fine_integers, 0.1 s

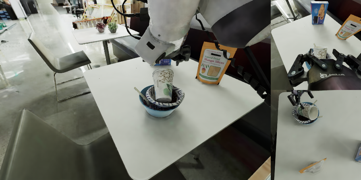R 472 133 203, 51 -43 -75, -60 -80 4, 88. Camera 121 441 422, 71 -37 -60, -48 -88 -4
47173,13287,20275,25776,-8406,9598,8823

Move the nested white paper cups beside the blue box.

46134,14033,19423,27456,-8846,6978,8816
